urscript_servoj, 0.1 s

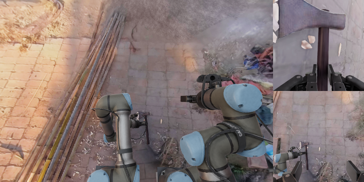R joints -73 -54 -112 -79 84 16, 367 -259 782, 46 1 -89, -2 -100 -2, 87. L joints -82 -172 -117 27 42 -1, 459 -69 60, 22 -73 -65, 2 -67 75, 25. Camera 66 9 1353, 52 2 -86, 2 -100 -1
servoj([-1.2808, -0.9410, -1.9518, -1.3793, 1.4692, 0.2829]) # right
rq_move(1) # right
servoj([-1.4280, -3.0084, -2.0391, 0.4701, 0.7361, -0.0260]) # left
rq_move(182) # left

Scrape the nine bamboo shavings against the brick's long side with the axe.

servoj([-1.3299, -2.9651, -2.0780, 0.2937, 0.7265, 0.2131]) # left
rq_move(254) # left
